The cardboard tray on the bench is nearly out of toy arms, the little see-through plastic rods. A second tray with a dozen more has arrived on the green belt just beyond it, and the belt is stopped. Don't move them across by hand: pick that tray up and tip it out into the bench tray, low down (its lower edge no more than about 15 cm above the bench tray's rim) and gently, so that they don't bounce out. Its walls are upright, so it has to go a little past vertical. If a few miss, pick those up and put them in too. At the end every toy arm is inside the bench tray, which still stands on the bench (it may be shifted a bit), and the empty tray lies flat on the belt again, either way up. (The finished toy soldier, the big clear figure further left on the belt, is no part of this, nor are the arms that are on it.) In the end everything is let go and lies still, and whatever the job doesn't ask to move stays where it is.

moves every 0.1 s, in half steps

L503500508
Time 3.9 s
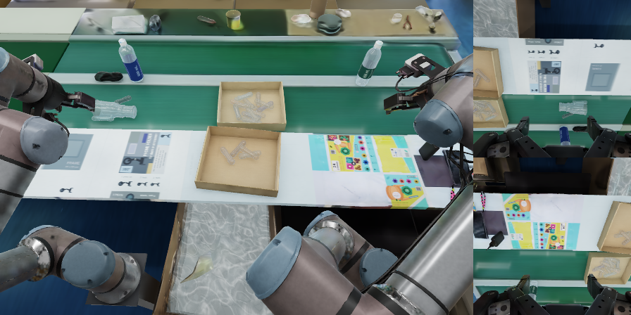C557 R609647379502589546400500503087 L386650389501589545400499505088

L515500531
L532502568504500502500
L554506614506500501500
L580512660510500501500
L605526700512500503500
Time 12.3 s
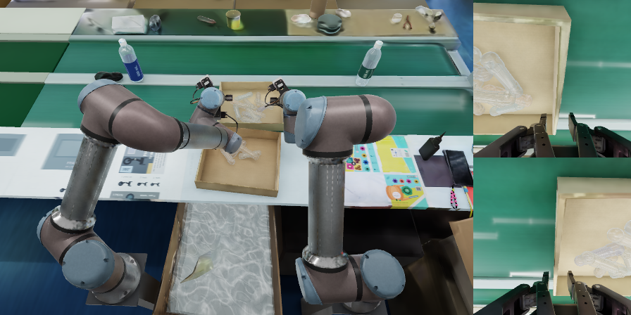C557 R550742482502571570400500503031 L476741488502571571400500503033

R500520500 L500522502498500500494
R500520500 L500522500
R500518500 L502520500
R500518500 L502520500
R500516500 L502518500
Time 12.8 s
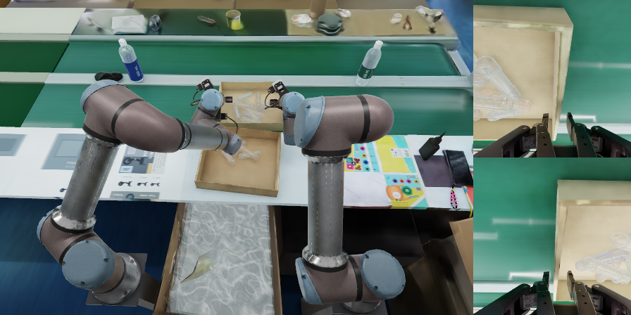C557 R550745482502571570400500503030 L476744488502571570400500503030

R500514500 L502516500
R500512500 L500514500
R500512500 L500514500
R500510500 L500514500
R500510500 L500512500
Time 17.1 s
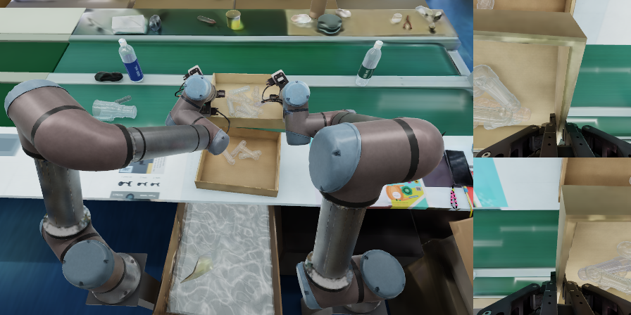C557 R545711453504575565400500506009 L471711462504575566400500506010

R494472454498502500491 L495472460
R494472454 L495472460498502500491
R494472456498502500491 L495474462
R489460437496504500491 L491462445496504500491
R485450417496504500491 L488450425496504500491
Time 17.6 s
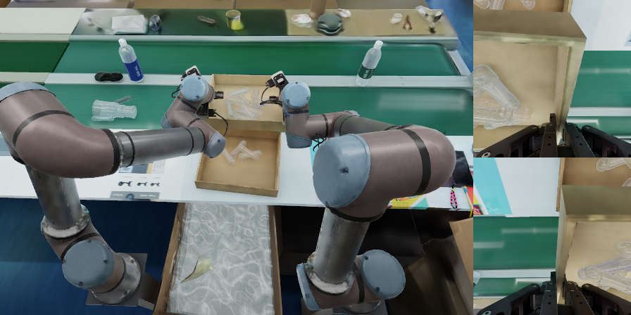C557 R544707446505576564400500507009 L470707456505576565400500508010

R484442405496504500491 L485444413496504500491
R484438399496504500491 L486440407494504500491
R487448415 L487448421
R488458433 L491458435
R492472454 L494472456
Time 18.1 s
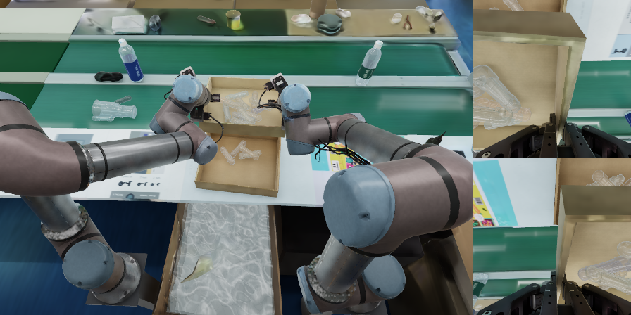C557 R542699434506578563400500509009 L468699444506578563400500509010

R496482472 L498484472
R497490484 L499490484
R499494492 L501496492
R500496496 L502498496
hold
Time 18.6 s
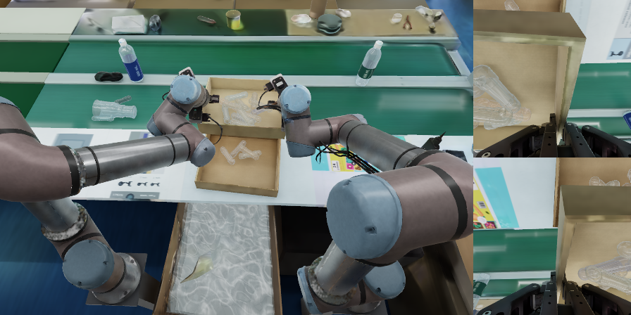C557 R541697431506578563400500510009 L467698442506578562400500509010

hold
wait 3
R497502492498500500491 L499500492
R497504484 L499502482
R496504472496500500491 L496502472498500500491
R493506462 L495504464
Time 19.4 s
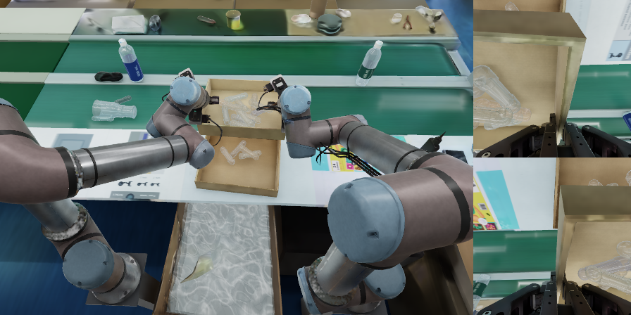C557 R541697429506578562400500510009 L467698440506578562400500510010

R493506458496500500491 L495504460496500500491
R492506454494500500491 L494506456
R492508452 L492506456494500500491
R492508452 L492506454
R492508452496500500491 L492506454494502500491
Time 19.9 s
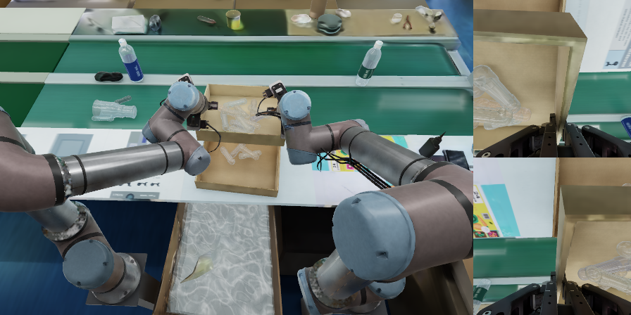C557 R540698423506579560400500510009 L466699433506579561400500510010

R492508452496500500491 L494506454
R492506452494500500491 L494506454
R492506452 L494506454496502500491
R492506452494502500491 L494506454494500500491
R492508452 L492506454
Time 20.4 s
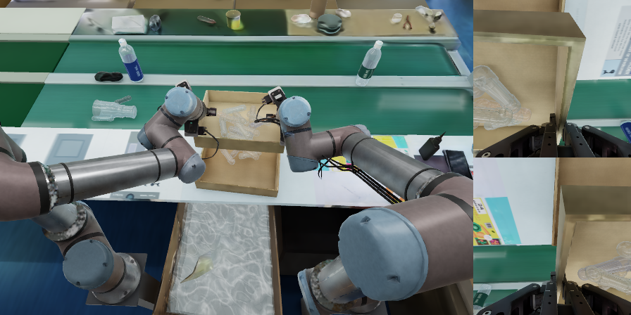C557 R539699416506581558400500510009 L465699426506581559401500510010

R492508452494502500491 L492506454494500500491
R492508452 L494508454
R492508452494500500491 L494508454494502499491
R494508452 L494508454
R492508452494500500491 L494506454494502500491
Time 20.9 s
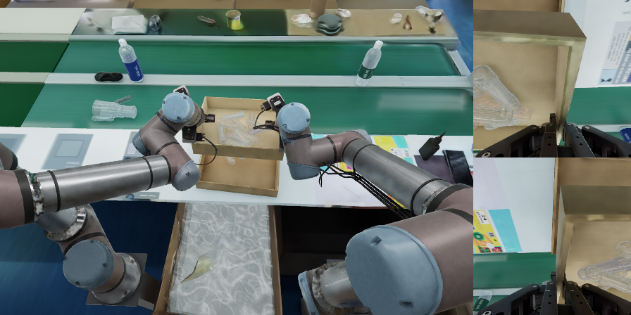C557 R538700408506582556401500510009 L464700419506582556401500511010

R492506452494500500491 L494506454494500500491
R492506452494502500491 L494506454494500500491
R492506452494502500491 L494506454494500500491
R492506451492502501491 L494508454492502501491
R492508451492502501491 L494508454492502501491
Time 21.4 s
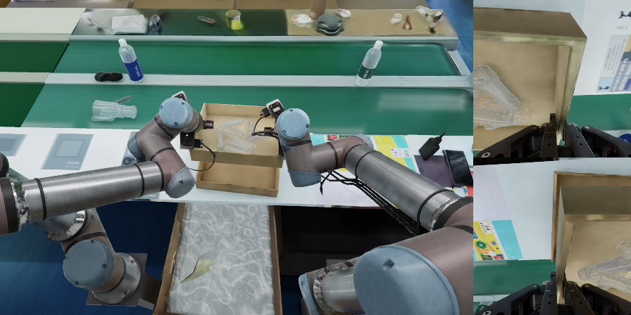C557 R537701401506584554401500511009 L463701413506584554401500511010

R492508451490502501491 L494508454490502501491
R494508452490502501491 L494508456490502501491
R494508452486502501491 L494508456486502501491
R494508452482502501491 L494508456482502501491
R494508450478502502491 L494510456480502502491
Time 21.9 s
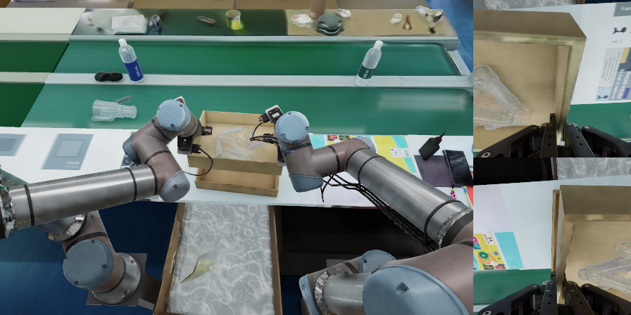C557 R535702394506588548401500512009 L462703406506588548401500512010

R494508450476502502491 L495508458476502502491
R494506452474502502491 L495508460474502502491
R492506454470502504491 L495508460470502502491
R493504458468502505491 L495506464468502503491
R493502464466502505491 L495506468466502505491
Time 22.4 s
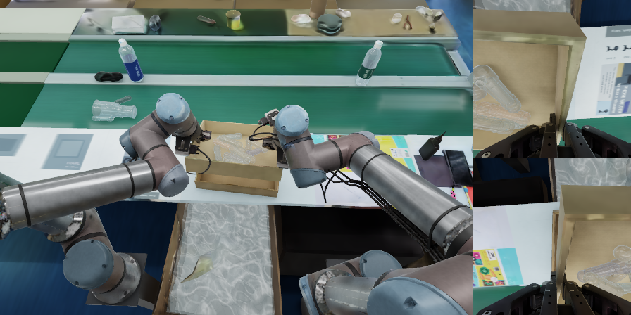C557 R534703386505594535401500513009 L461704399505593535401500514009

R496500474466502505491 L496504476466502505491
R499500482466502505491 L499504482464500505491
R499498488464502505491 L497502486464500505491
R499498492464500505491 L499502490464500505491
R500496496464500505491 L499500492464500505491
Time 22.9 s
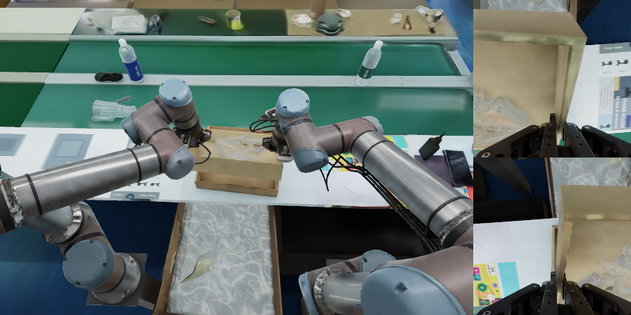C557 R534703383503598517401500513009 L461705396502598518401500514009

R500496496464500505491 L500500494464500505491
R500494498462500505491 L500498496462500505491
R500494498462500505491 L500498496460498505491
R500494498458500505491 L500496496458498505491
R500494500458500505491 L500496496458498505491
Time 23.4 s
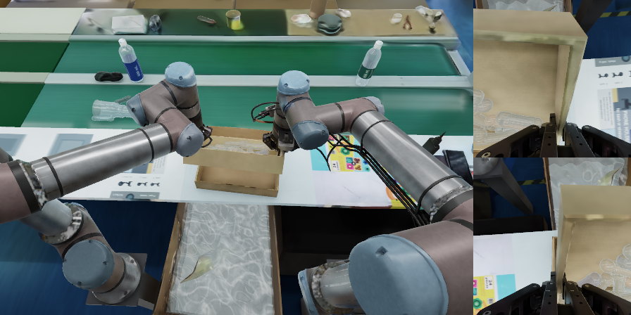C557 R534703382500600498401500513009 L461705395499600498401499514010

R500494500456500508491 L500496496456498504491
R500494500454500508491 L500498496454500504491
R500496502452502508491 L500498496454500504491
R500496504452502508491 L500500498452500506491
R501496508452502506491 L500500504452500506491
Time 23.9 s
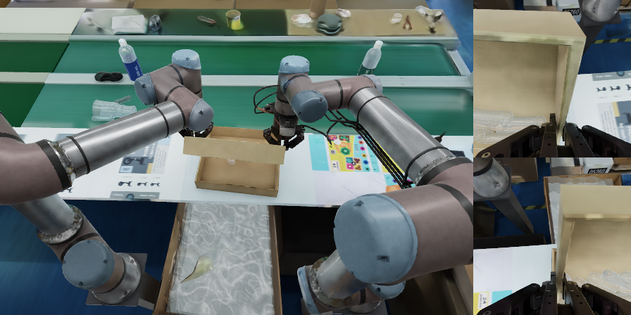C557 R534702382496597474401500513009 L460705394496597475401500514009

R503498512452500506491 L501500508450500506491
R503498518452500506491 L501502514450498506491
R504500522450500506491 L501502518450498506491
R504500526451500508491 L504502522452498506491
R504502530451500508491 L504502524452498506491
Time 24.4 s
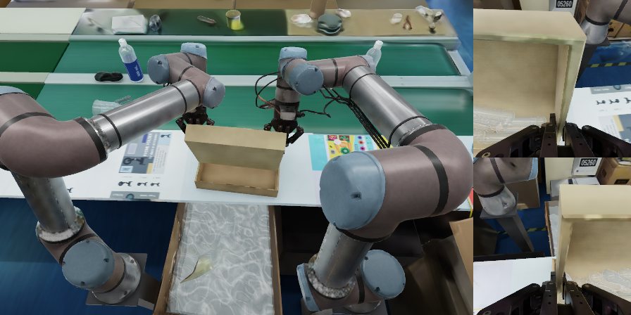C557 R534702384494587451401500513009 L461705396493587451401500514009

R504502530451500508491 L504502526452500506491
R505502532452500508491 L504502526452500506491
R505502532452500506491 L504502526450500506491
R504502530452500506491 L502502524450498506491
R504502524462500505491 L501502518462498505491
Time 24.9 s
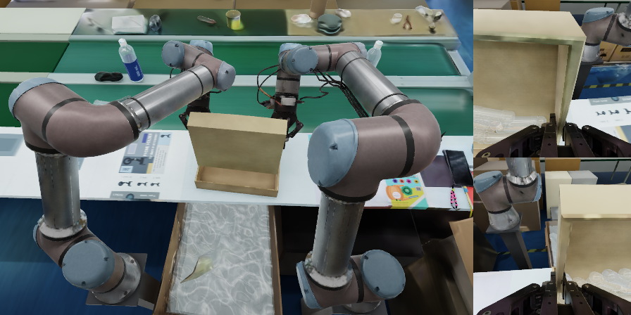C557 R535702388491572431401500513009 L461705399490572431401500514009

R504502522464502505491 L501502518464498505491
R504502520466502505491 L501502516466498505491
R503502518470502504491 L501502516470498502491
R503502518470500504491 L501502516470498502491
R503502518470500504491 L501502516470500502491
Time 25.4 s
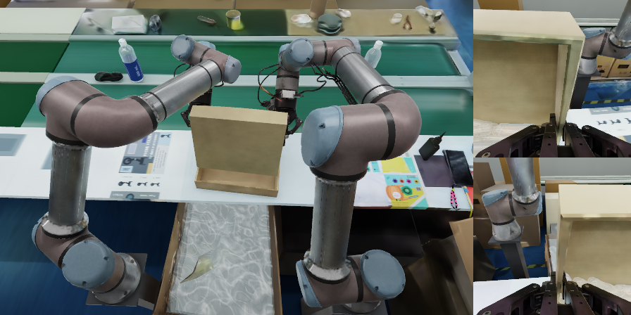C557 R535702391489559420401500514009 L461705401489559420401500514009

R503502518470500504491 L501502516472500504491
R503502516476500504491 L501502514476500504491
R503502514478500504491 L501502512478500504491
R501502514480500504491 L501502512480498502491
R501502514480500504491 L501502510480498502491
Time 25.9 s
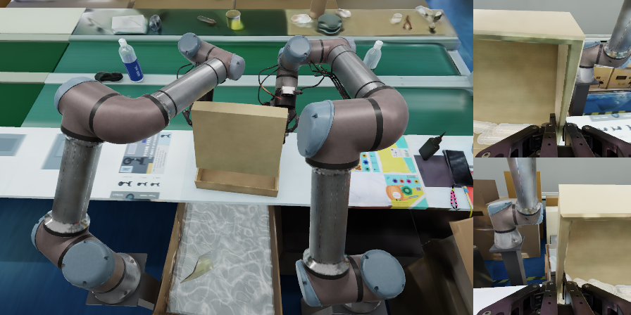C557 R535702393488548413401500513009 L462705402487548413401500514009

R501502514480500502491 L501502510480498502491
R503502512482500501491 L501502510482498501491
R503502510484502501491 L501502510486500501491
R503502510486502501491 L501502508486500501491
R503502510486502503491 L501502508486500501491
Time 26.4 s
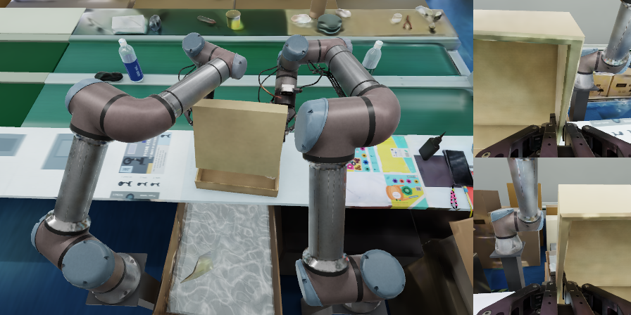C557 R535702394488540409401500514009 L462705404487540409401500514009

R501502510486500503491 L501502508486498501491
R501504510486500503491 L501502508486498501491
R501504510486500503491 L501502510486498503491
R501504510486500501491 L501502510486498503491
R503502510488500501491 L501502508488500501491
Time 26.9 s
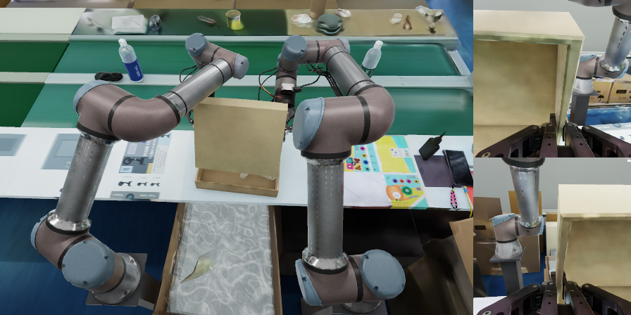C557 R536702395487534407401500514009 L462705404487534407401500514009

R503502510488500501491 L501502508488500501491
R503502510488500501491 L501502508488500501491
R503502508488500501491 L501502508490498501491
R502504506492500501491 L500502506492498501491
R500504504 L500502506
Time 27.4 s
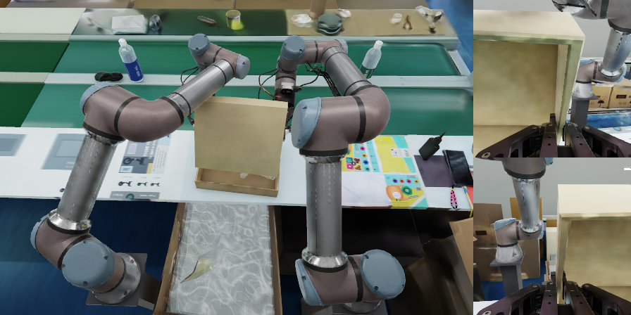C557 R536702396487528405401500513009 L462704405486529405401500514009

R500504504 L500504504
R500504502 L500504504
R500502502 L500504502
R502502502 L500504502
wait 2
R503500512510500499491 L501500514510500499491
R504496522520500498491 L504496524522500496491
R507492534532500497491 L505494536532500495491
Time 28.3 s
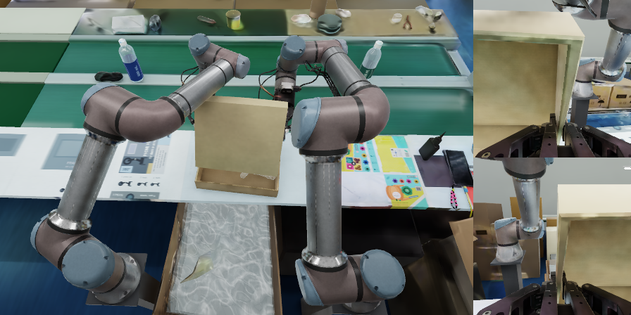C557 R536702397487531406401500513009 L462705406486531406401500514009

R507486540540500495491 L506488544540498495491
R508484544544500494491 L508486546544498494491
R508484546546500494491 L508486548544498494491
R508484546546500494491 L508486548546498494491
R508484546544500494491 L508486549544498492491
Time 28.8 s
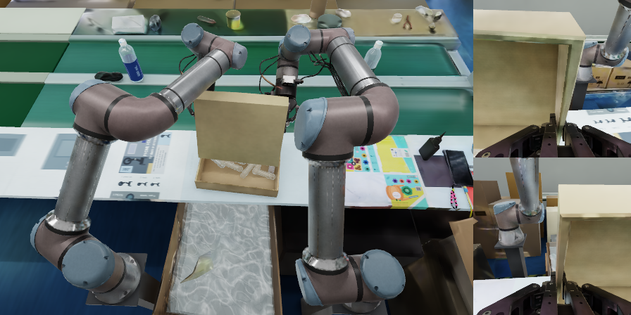C557 R537700404489551415401500513009 L463703413488551415401500514009

R510484547544500494491 L508484549544498492491
R510484547544500494491 L508484549544498492491
R510484547544498494491 L508484549544498494491
R510484547544498494491 L508484549544498494491
R510484549542498495491 L508484549544498494491
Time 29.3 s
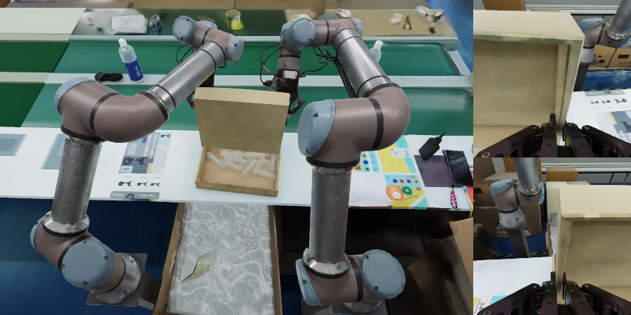C557 R538697410490567427401500513009 L465701419490567427401500513009

R510486549542498495491 L506486548542498495491
R508488549542498495491 L506488550542498495491
R508490549542498495491 L506490550542498495491
R510492551540498495491 L508492549540496495491
R510496551540498495491 L508496549540496495491
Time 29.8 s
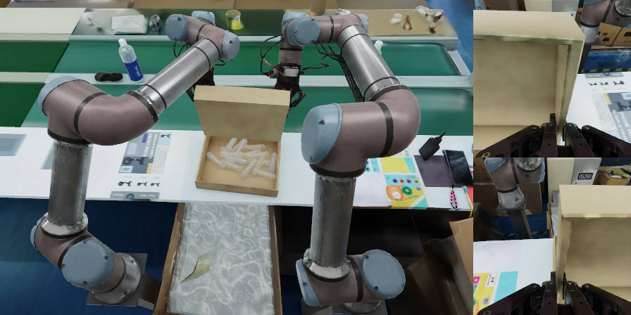C557 R539696418493583445401500511009 L466699427493583445401500512009

R510500551538498495491 L508498549540496495491
R510502551538498495491 L508500549538496497491
R508506551538498497491 L508504549538498497491
R508508551536496497491 L508506549538498497491
R508510551536496497491 L506508550536498497491
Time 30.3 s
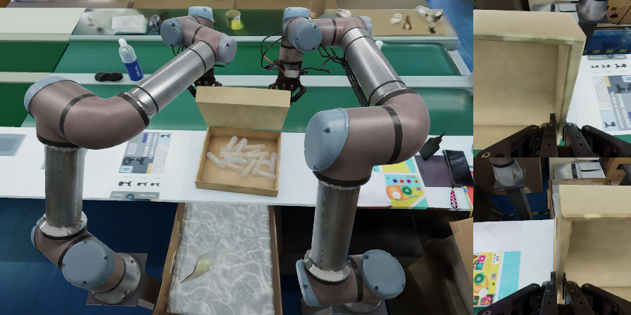C557 R541696426496592462401500510009 L467699435496592462401500510009

R508512549536496497491 L506510548536498497491
R508514549536496497491 L506512548534496495491
R510516547534498495491 L508514546534496495491
R510518547534498495491 L508516544534496495491
R510520547532498495491 L508518544534496497491
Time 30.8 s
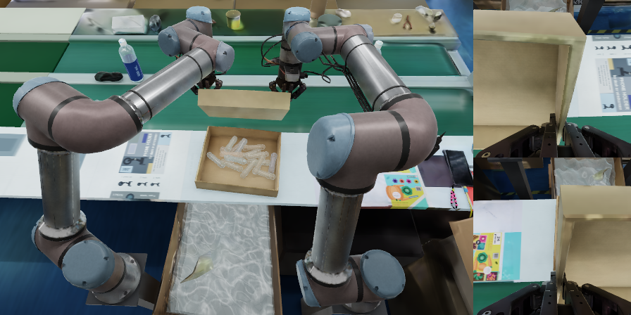C557 R542698433498598479400500509009 L468701441498598479400500509009

R508522548532498497491 L506520544534496497491
R508524546532498497491 L505520542532496497491
R508526546532496497491 L505522542532498497491
R508526544532496497491 L505522542532498497491
R508526544530496498491 L505522542530498498491
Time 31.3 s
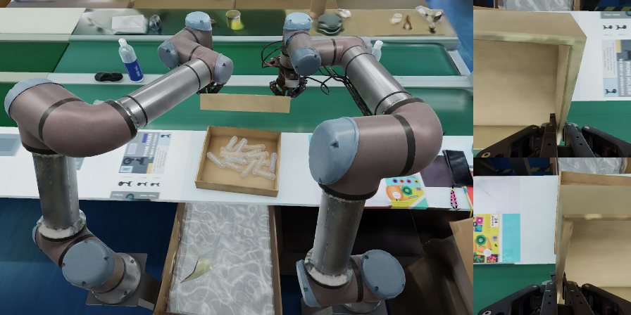C557 R543702440500600496400500507009 L469704447500600496400500507009

R508526544530496498491 L505522540530498498491
R508526544530498498491 L505522540530496498491
R508526544528498498491 L505522540530496498491
R510526545528498498491 L507524540528496498491
R510526543528498498491 L507522540528496498491
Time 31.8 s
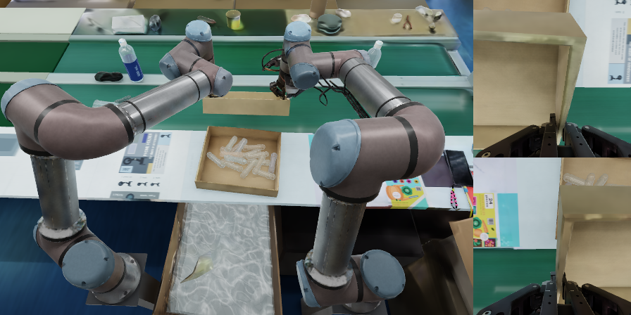C557 R544706446501599511400500506009 L470708453501599511400500506009

R510526543528498498491 L507522540528498498491
R510526543526498498491 L507522540526498498491
R510524543526498500491 L507522540526498498491
R508526544526498500491 L507522540526498500491
R508528546524498500491 L505524540526498500491
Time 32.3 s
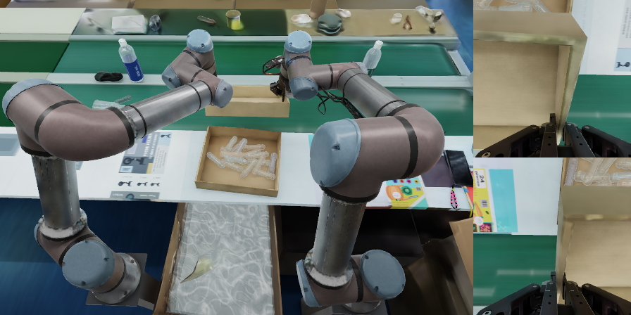C557 R545709453501597525400500505009 L471710459501597525400500505009

R510530543524498498491 L507526540524498500491
R510530543524498498491 L507528542524498500491
R510530543524498498491 L507528542524498498491
R510530543522498498491 L507528542522498498491
R510530543522498498491 L507528542522498498491
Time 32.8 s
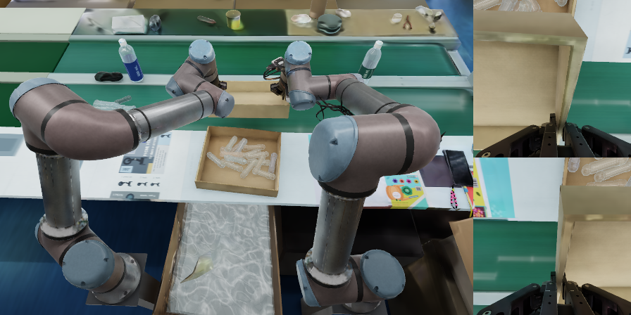C557 R546713459501593537400500504009 L472714465502593537400500504009

R508530544520498498491 L507528542522498500491
R508532544520498498491 L505526540522498500491
R508532544520498500491 L505528540520498500491
R509532541520498500491 L507528542520500500491
R509532541520500500491 L507528542520500498491
